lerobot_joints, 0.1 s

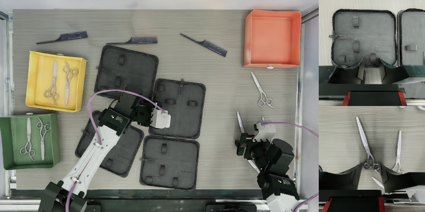R joints -14 85 38 -16 -7 -12, 284 -359 19, 46 1 -89, 1 -100 0, 56. L joints -28 131 94 -29 47 59, 393 -15 23, -10 -78 -62, -99 11 2, 45. Camera 450 -5 844, -3 -2 -100, 1 -100 2
{"right_j1.pos": -13.5, "right_j2.pos": 85.3, "right_j3.pos": 38.1, "right_j4.pos": -15.7, "right_j5.pos": -6.8, "right_j6.pos": -12.4, "right_grip.pos": 60, "left_j1.pos": -28.3, "left_j2.pos": 130.9, "left_j3.pos": 93.8, "left_j4.pos": -29.4, "left_j5.pos": 46.5, "left_j6.pos": 58.5, "left_grip.pos": 48}

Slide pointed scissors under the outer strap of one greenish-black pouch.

{"right_j1.pos": -13.6, "right_j2.pos": 85.3, "right_j3.pos": 38.0, "right_j4.pos": -15.7, "right_j5.pos": -6.8, "right_j6.pos": -12.4, "right_grip.pos": 74, "left_j1.pos": -28.3, "left_j2.pos": 130.9, "left_j3.pos": 93.8, "left_j4.pos": -29.3, "left_j5.pos": 46.5, "left_j6.pos": 58.4, "left_grip.pos": 49}
